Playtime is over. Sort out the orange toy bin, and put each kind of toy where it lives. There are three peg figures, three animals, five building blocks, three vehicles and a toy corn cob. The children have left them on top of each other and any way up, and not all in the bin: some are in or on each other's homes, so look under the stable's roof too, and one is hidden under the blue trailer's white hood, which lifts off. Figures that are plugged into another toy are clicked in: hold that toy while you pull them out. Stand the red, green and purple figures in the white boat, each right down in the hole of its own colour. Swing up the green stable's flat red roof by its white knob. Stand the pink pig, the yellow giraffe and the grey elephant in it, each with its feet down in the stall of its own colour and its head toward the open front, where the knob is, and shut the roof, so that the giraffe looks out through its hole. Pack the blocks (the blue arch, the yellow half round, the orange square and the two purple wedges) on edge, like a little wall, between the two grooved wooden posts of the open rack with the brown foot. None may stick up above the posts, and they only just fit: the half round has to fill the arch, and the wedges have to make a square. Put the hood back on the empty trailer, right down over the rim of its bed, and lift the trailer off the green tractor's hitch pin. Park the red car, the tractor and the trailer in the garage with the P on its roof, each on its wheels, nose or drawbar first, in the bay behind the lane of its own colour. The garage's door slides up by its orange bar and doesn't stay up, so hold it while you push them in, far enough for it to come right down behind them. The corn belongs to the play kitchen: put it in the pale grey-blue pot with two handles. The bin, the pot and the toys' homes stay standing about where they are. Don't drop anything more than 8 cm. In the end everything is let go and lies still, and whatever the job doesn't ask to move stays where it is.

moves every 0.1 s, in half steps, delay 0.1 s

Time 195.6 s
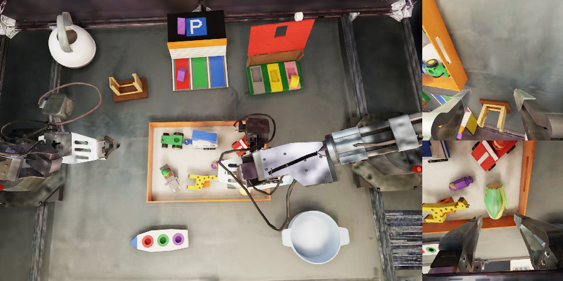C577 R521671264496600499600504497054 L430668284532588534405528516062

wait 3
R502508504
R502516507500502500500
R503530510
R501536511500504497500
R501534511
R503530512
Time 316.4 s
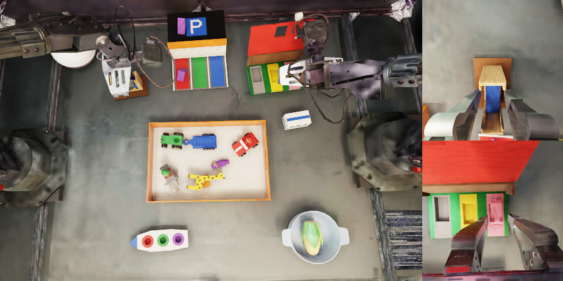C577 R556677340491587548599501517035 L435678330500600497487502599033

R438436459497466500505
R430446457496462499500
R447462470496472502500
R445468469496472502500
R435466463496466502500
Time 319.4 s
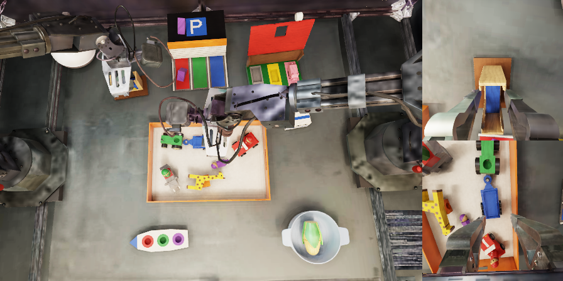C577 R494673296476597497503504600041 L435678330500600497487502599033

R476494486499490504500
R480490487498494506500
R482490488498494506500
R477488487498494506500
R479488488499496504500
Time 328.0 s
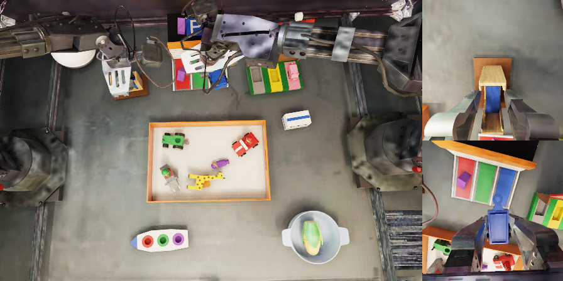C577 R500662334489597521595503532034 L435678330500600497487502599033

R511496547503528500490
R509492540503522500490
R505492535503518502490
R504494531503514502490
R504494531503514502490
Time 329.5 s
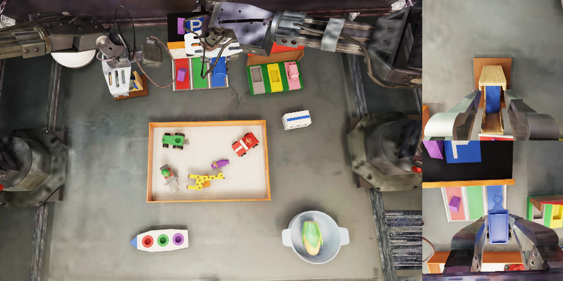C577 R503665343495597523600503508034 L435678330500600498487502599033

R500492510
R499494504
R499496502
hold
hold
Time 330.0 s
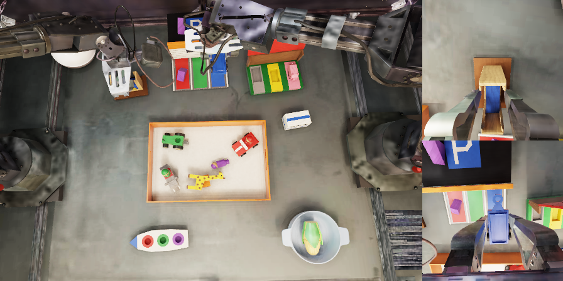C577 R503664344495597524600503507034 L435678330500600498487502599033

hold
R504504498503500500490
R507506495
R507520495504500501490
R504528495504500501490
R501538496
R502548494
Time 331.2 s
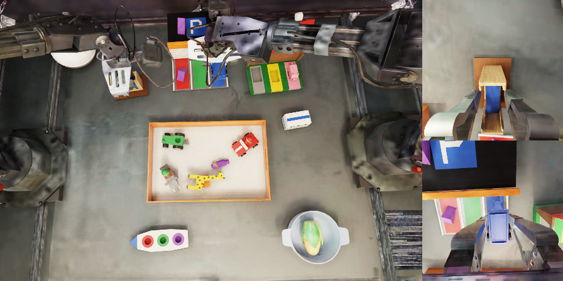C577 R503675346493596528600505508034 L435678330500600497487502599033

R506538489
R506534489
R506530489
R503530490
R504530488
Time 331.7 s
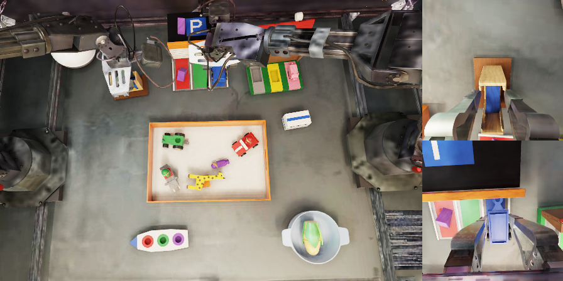C577 R503679346493596528600505508034 L435678330500600497487502599033

R503526490
R502522491
R502518491
R501514493
R501510493
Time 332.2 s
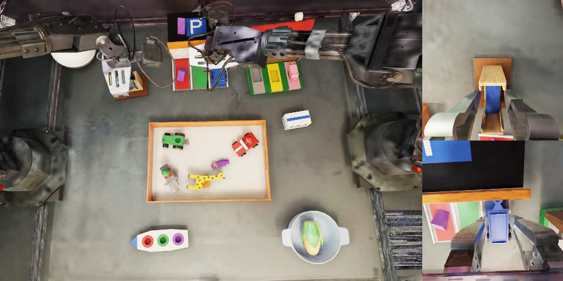C577 R503682346494596528600504508034 L435678330500600498487502599033

R501508493
R499508492500500500514
R501508493500500500514
R502508491498500499511
R503508492
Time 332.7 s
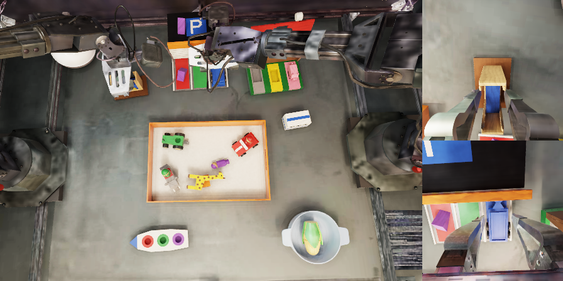C577 R503682346493596528600505507046 L435678330500600498487502599033

R503506492
R502504494
R502502497
R501502498
hold
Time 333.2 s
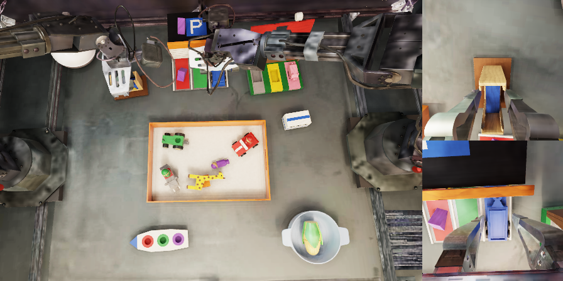C577 R503683345494596527600504507047 L435678330500600497487502599033

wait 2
R497496500 L502496501
R496494502 L505490504
R496490499 L505478504
R494482498 L506468505
R494482498 L508466506
R492472491505496504500 L506464505
R493464487503496505500 L508462503
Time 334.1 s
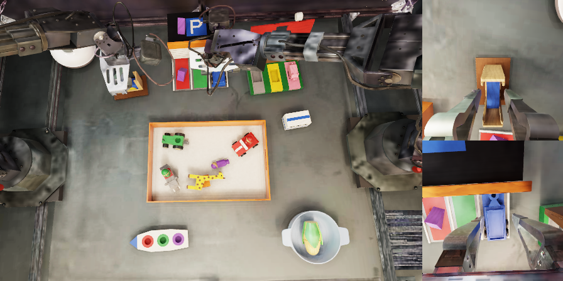C577 R504683344496596527600502507047 L435674329499600496487503599033

R493464487503498505500 L506470505
R495466483504498508500 L506480505
R495468481505496509500 L505486504
R493466474507494511500 L505486504
R490468474508494509500 L505486504
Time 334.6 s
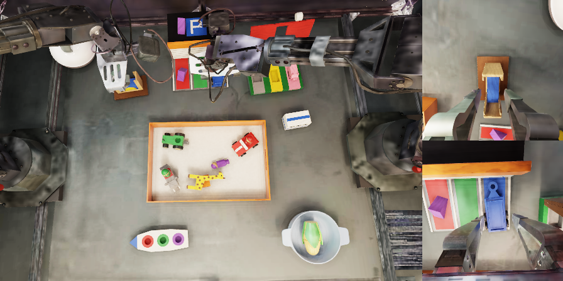C577 R504681340494596528599504509047 L435671329499600497487503599033

R490470474508494509500 L506486502500502497500
R493470474507494511500 L507486501499504494500
R491470473507492511500 L508484499499506492500
R490470471507492511500 L508484499499504492500
R493474479507494508500 L506488499499502494500
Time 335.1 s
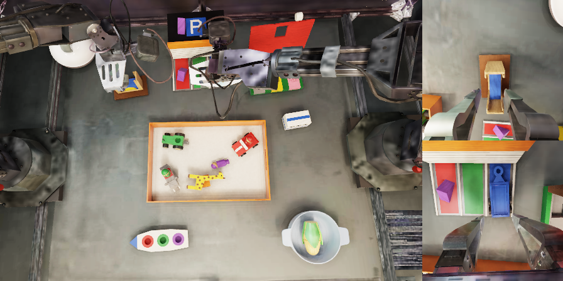C577 R502678333488594531599508514047 L435669329501600495489505599033

R493474479505496507500 L505488494497506490500
R492474478505496509500 L507484488497508488500
R491472473507494511500 L508484483494510485500
R489472468507492511500 L509486479493510487500
R493476479505494509500 L505492484496506489500
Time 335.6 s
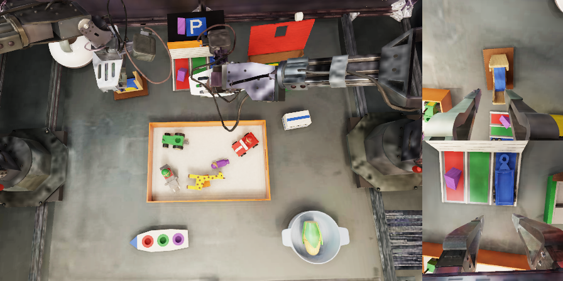C577 R501676327483593534598511518047 L437666327509599493496508600033

R492476478505494509500 L507494482494508488500
R493476479507494508500 L508494481493510487500
R492474471507492508500 L509494476491510485500
R491474470505492509500 L510494475492510484500
R493478477504494508500 L508494481494508488500
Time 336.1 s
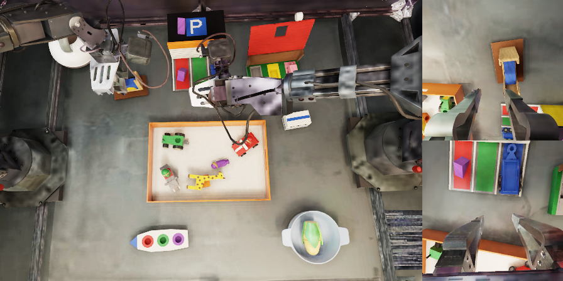C577 R500675321478591536596514523047 L439665323517598487505513599033

R492478478505496509500 L509494482494508488500
R493478477505496509500 L509496479493510487500
R492478471507492508500 L510496475492510484500
R492476468505492509500 L510496475492510484500
R495478478507494508500 L508498481494508488500
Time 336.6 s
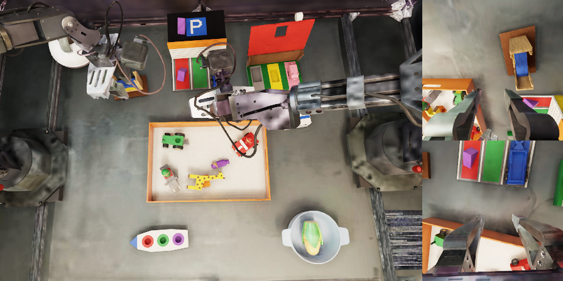C577 R499673315473588538595517527047 L441664319526595481514516598033

R493478479505494509500 L508500481492508488500
R493480477505494509500 L510498477493508487500
R492480471505492509500 L511498473491510485500
R492480468507492508500 L511498473492512484500
R493480477505494507500 L509498479493508487500
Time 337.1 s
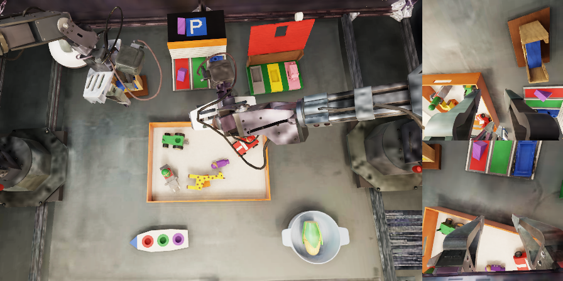C577 R498672309468586540593520532047 L443663314534591474524518595033

R493480477505494507500 L508500481492508488500
R493480477507494508500 L509500476490508487500
R494480472505494509500 L510500472490510484500
R492480468505492509500 L510500472490510484500
R493480477505494507500 L507500478492508488500
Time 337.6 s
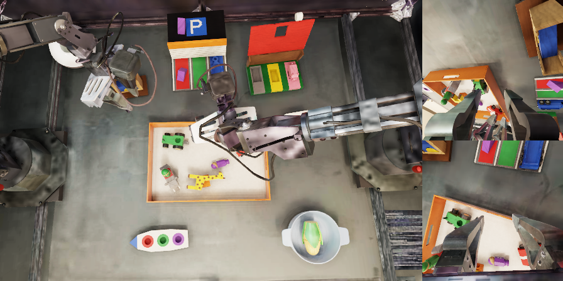C577 R497670303463583541591523536047 L446663310541585468534519592033

R495482478505494507500 L507500478492508488500
R494482475507494508500 L507502475492510488500
R494482469507492508500 L510504472490510487500
R493482467505492509500 L510504472488510486500
R496484476505494507500 L509506476489508488500
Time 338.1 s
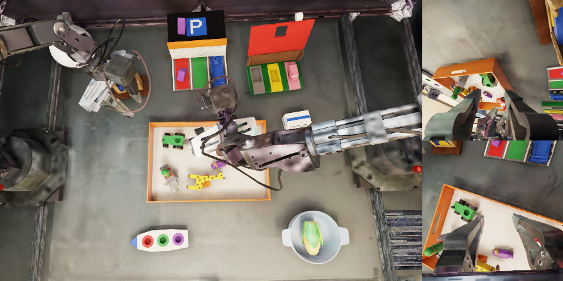C577 R496669297458580542588525541047 L448662306547579461543518588033

R495482478505494507500 L506506477487508490500
R496484476507494508500 L507508472489510488500
R494482472507494508500 L508506471488512486500
R494482469507492508500 L509506469488512486500
R496484479505494507500 L507506478489508491500
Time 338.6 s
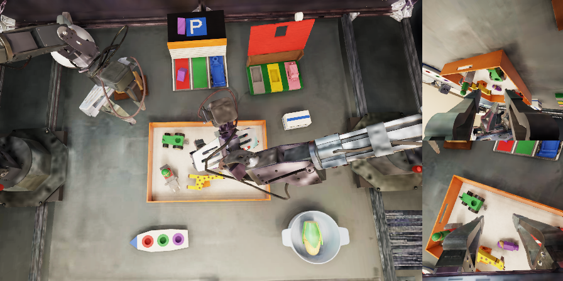C577 R494668291453577543585527545047 L450663302551572453553517583033

R496486476505494507500 L506506477487508490500
R496484476505494507500 L507506472487510487500
R494484472507492508500 L508506471488510486500
R494486469507492508500 L509506469488510486500
R495488478505494507500 L507506475490508490500
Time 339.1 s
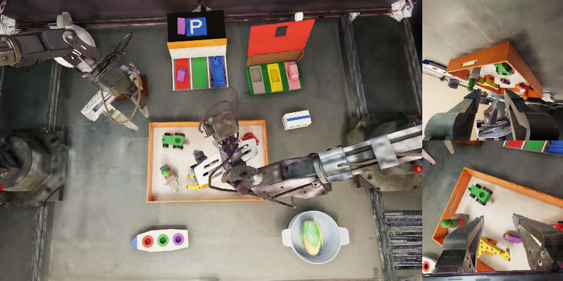C577 R493667285447573543582529550047 L452663298554565446561515578033

R496490479506496505500 L507506475487508490500
R496492476506494505500 L508506471487512487500
R495492471508494506500 L509504466487514487500
R495494468508492506500 L510504465488514486500
R496498479506494505500 L508506471489510488500
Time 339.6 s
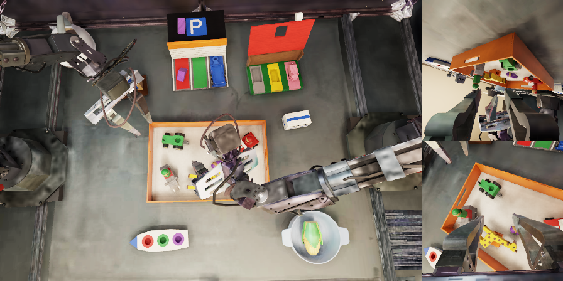C577 R492665278442569543578532554047 L454664294555557439568512573033

R496500479506494505500 L508506468489510488500
R497502478508496503500 L507506465487512487500
R497502472508494503500 L510506462487514487500
R495498468508492506500 L510506462487514487500
R493498479506494505500 L506504469490512490500
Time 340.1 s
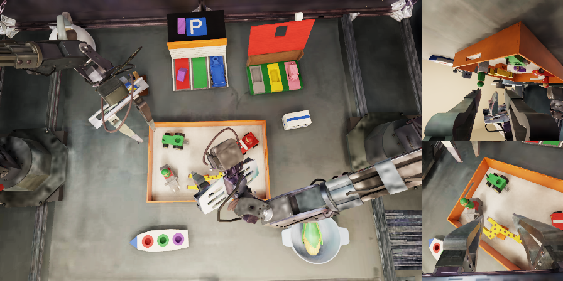C577 R492665272438566543575533558047 L456665290556548432574508566033

R493496479506496505500 L506506469490510490500
R493496479506496505500 L508506471489512488500
R492496475506496505500 L508506471489512488500
R490494477506496505500 L508506471490512490500
R491494480506496505500 L510504475490510490500
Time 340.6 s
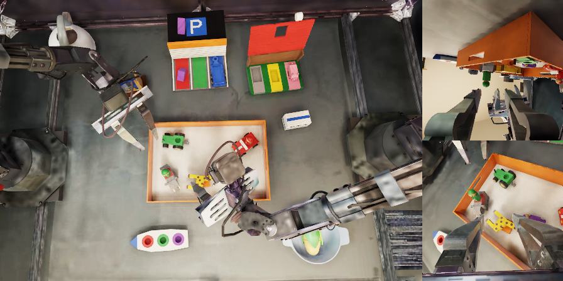C577 R491665267434562543571533562047 L458666285554540426580505560033

R489494481503496505500 L510502477492508491500
R491494485505496504500 L508500483493506492500
R492494488505498504500 L507502485493506492500
R492492488503498505500 L507504485493508492500
R492494488 L508502483495508493500
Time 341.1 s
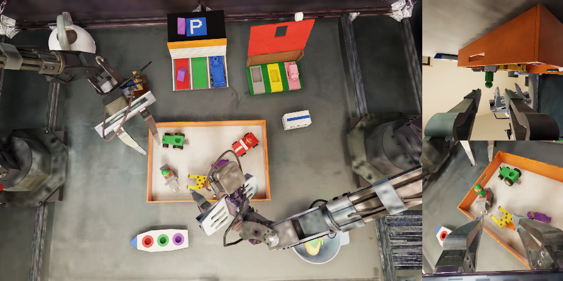C577 R491665264432560542569533564047 L459667283553534422582502557033

R492494488503498502500 L508502483495508493500
R493494489503498502500 L507504482495506493500
R493494489503498502500 L507502485495506493500
R492492488505496504500 L507502485495506493500
R492494488503496505500 L505502484495506493500
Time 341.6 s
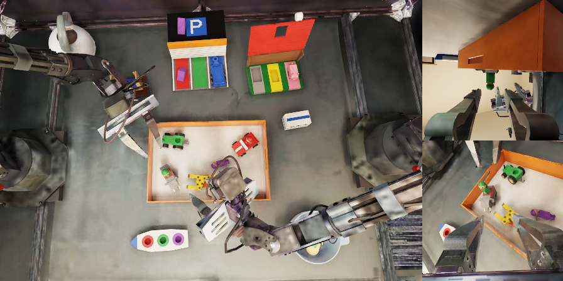C577 R490665261431559542568533566047 L460669281551531420584500554033

R492494488 L507502485495506493500
R493494489 L507502485495506493500
R493494489503498502500 L507502485495506493500
R490492490 L507500485495506493500
R489492491505498504500 L507498482494506495500
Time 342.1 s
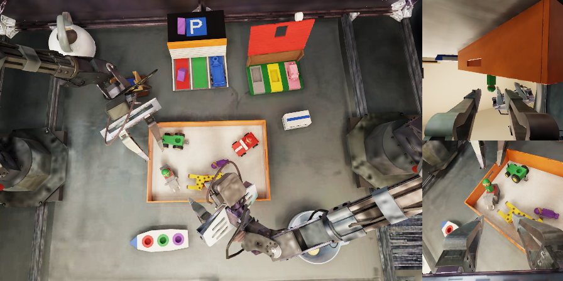C577 R490664259429557541566533567047 L461670279550528418586497551033

R492490491 L505498484494506495500
R494492495 L504500488495504496500
R492492497 L505498491
R493496499 L503498492
R493494499 L502498491
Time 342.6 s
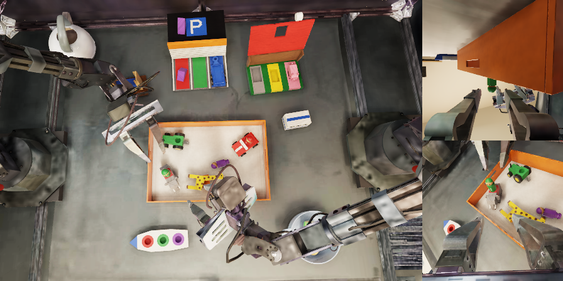C577 R489664258428556541565533568047 L462670278549526417586496550033

R496496499 L502498491
L501500493
hold
hold
hold
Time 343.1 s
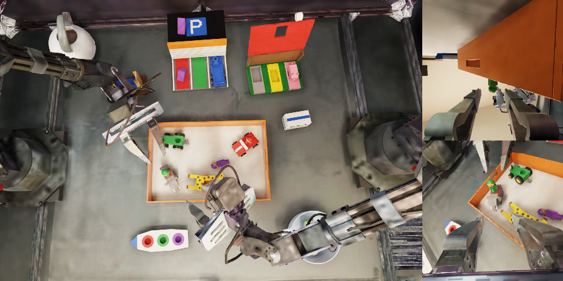C577 R488663258428555542565533568047 L462670277549525416587496549033

hold
L502502494
L504504488
L507506482
L508508481
L507510482
L504510482
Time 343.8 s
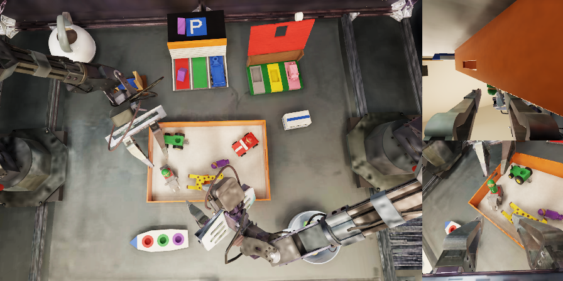C577 R488663258428555542565533568047 L464670275549524416587495549033

L502510484
L501506486
L500506487
L502506488
L500508487
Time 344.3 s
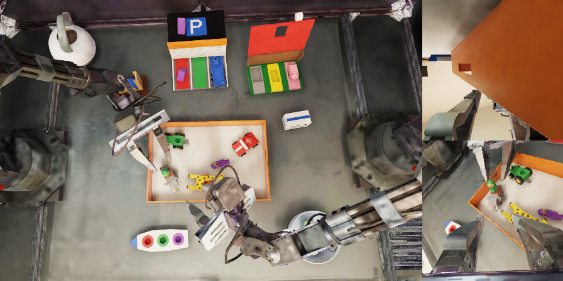C577 R488663258428555542565533568047 L466671272549524416587495549033

L498508486
L499506489
L500506487
L500508487
L499508489
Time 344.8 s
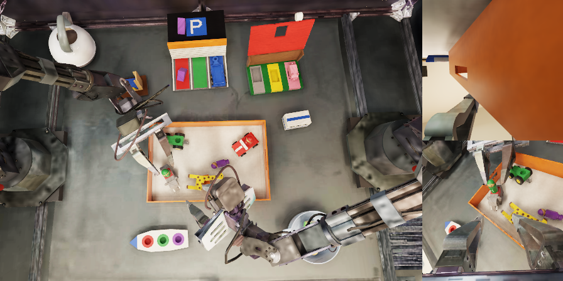C577 R488663258428555542565533568047 L467671270549524416587495549033

L499506489
L500504490
L502506488
L500506490
L498506493
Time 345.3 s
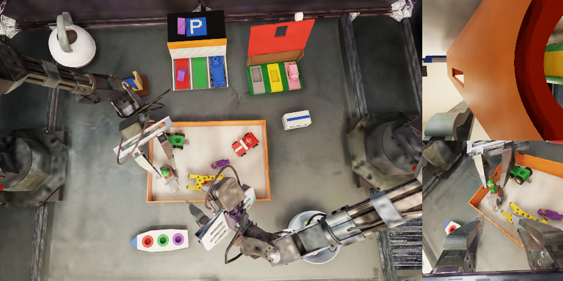C577 R488663258428555542565533568047 L468672269549524416587495549033

L498504496
L497504498
L497504498
L497502498
L497502498
L496502499500500503476
L496502499500500503476
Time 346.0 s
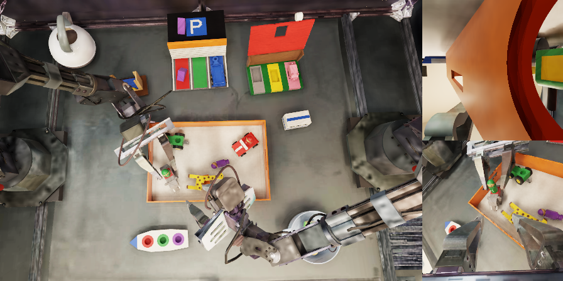C577 R488663258428555542565533568047 L469672268549524416587495549027

L497500500500500503487
L498500499500500500492
L498500499500500500492
L498500499500500500492
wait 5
R497494508498502499489 L503494500
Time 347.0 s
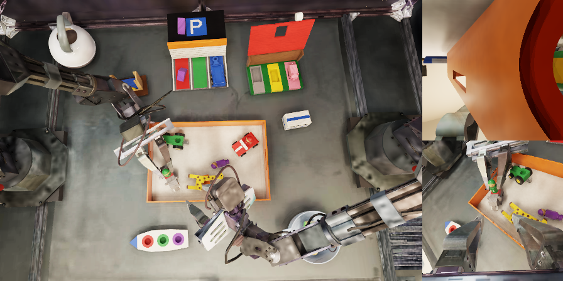C577 R488663258428555542565533568047 L468672268549525416587496549017

R494488513499506494489 L506488499
R498484522499508492493 L506480502
R502482532499512492500 L506472502502502501490
R506480538498512493500 L506470505
R506474538498512493500 L509468507
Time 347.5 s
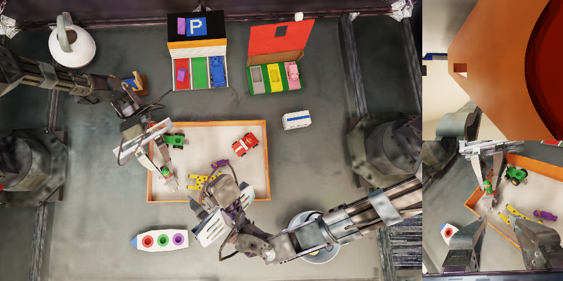C577 R489663260433559545569529566037 L468670268548526416587498549017

R504474527497508498500 L509474507
R503472525497508498500 L515476517505502497490
R504474527497508498500 L520474523508504499490
R506472531498510496500 L523470529508502499490
R507472533498510496500 L525472533511502499490
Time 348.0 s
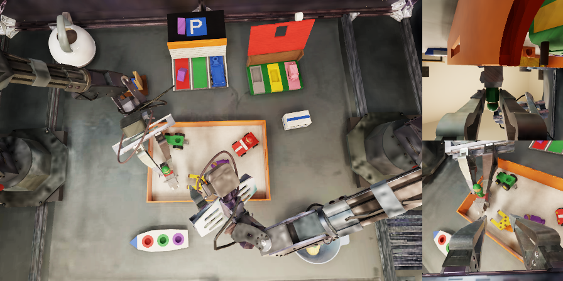C577 R490661265439563548574525562037 L469667269545529416588499547017

R507472533498510496500 L524472534511502499490
R506474525497508498500 L521476532507502498490
R505476522497508498500 L522478533508502499490
R504476521497508498500 L523478539508500499490
R504476524498508496500 L525478543511502499490
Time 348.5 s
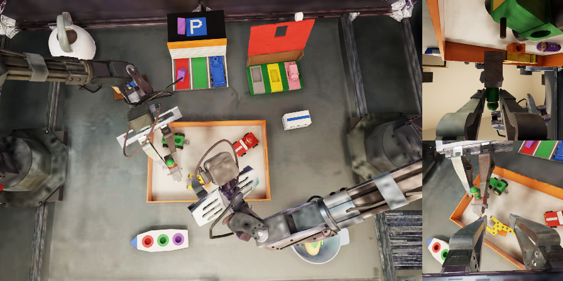C577 R492658270445566551579521558037 L472664273542535416590499544017

R504474527498508499500 L526478544511502499490
R504476527498508499500 L526478544510502500490
R504476524497508498500 L526480544510500500490
R503474525498508496500 L525482546510500500490
R502476520498506499500 L520486536507500501490
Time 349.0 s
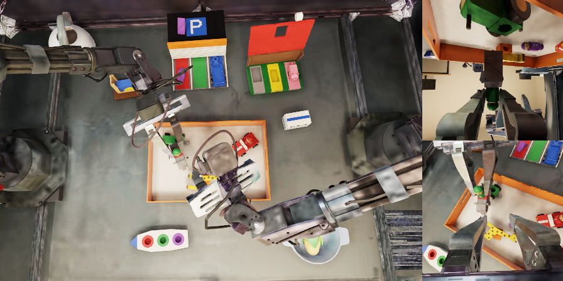C577 R493657274450568554582518554037 L476661280538542418591498541017

R503478518497506500500 L520488536507500501490
R504478521498506499500 L521488537509502502490
R504474524497506498500 L523486541509502502490
R506476525497508498500 L524484544509502502490
R506474525497508498500 L524484544509500502490
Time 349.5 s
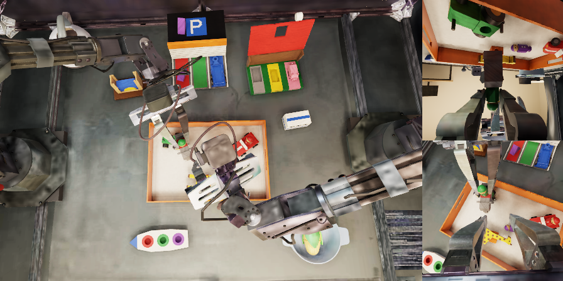C577 R494655278455570556585515551037 L479660285534548419592498538017

R504476524498508499500 L525484543509500502490
R504476524498506499500 L526484544509500502490
R503478518 L520486536507500501490
R502478520498506499500 L519486538507500501490
R504476521497508498500 L520486539509502502490
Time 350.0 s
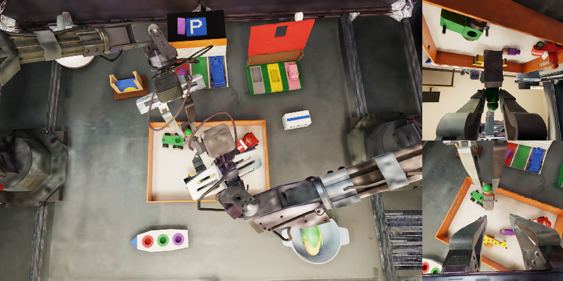C577 R495653282460571557587511547037 L482658291531554422593499536017

R504476524498508496500 L525484543510502500490
R506478525498508499500 L525484543510500500490
R504478524498508499500 L524484544510500500490
R504476524498506499500 L524482544509502502490
R506476525497508498500 L524482544509502502490
